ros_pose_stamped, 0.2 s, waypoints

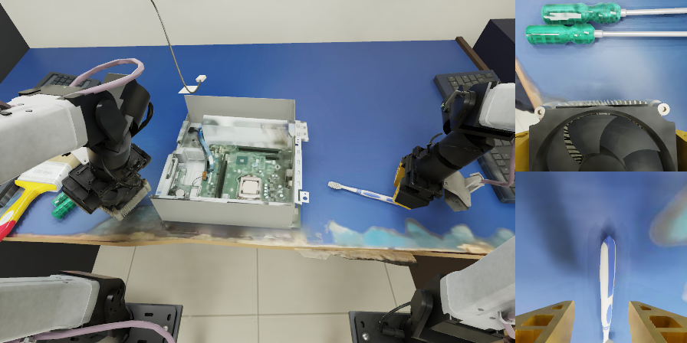R 265 -272 38, 9 25 -97, -95 31 0, 34. L 229 298 97, 21 43 -88, 87 -49 -3, 82. Camera -84 1 551, 61 3 -79, 4 -100 -1
right_pose: {position: {x: 0.2649, y: -0.2724, z: 0.0385}, orientation: {x: -0.581, y: 0.803, z: 0.075, w: 0.108}}
right_gripper: {position: 0.0343}
left_pose: {position: {x: 0.2290, y: 0.2981, z: 0.0970}, orientation: {x: -0.838, y: -0.486, z: -0.207, w: 0.138}}
left_gripper: {position: 0.0819}

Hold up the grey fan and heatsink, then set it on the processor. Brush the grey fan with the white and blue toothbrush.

right_pose: {position: {x: 0.2619, y: -0.2727, z: 0.0274}, orientation: {x: -0.580, y: 0.804, z: 0.078, w: 0.106}}
right_gripper: {position: 0.0340}
left_gripper: {position: 0.0412}
